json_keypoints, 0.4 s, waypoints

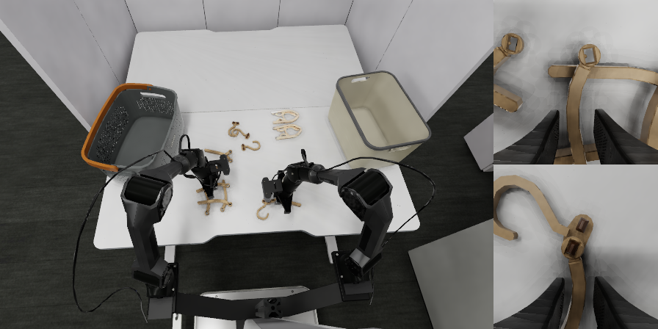R 256 -96 18, -3 22 -98, 100 3 -2, 24. L 326 145 36, 2 -20 -98, -99 -15 1, 28. Camera -117 46 993, 48 -3 -88, -6 -100 0
{"right": {"points": [259.6, -121.5, 135.1, 234.5, -96.1, 18.5, 278.2, -95.0, 17.5]}, "left": {"points": [324.1, 168.0, 153.3, 302.1, 140.9, 35.9, 349.8, 148.2, 35.2]}}

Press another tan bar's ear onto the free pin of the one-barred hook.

{"right": {"points": [263.7, -140.3, 177.4, 262.8, -115.2, 59.6, 282.7, -116.5, 60.9]}, "left": {"points": [325.2, 166.0, 142.1, 304.9, 137.2, 24.9, 351.8, 145.1, 24.5]}}
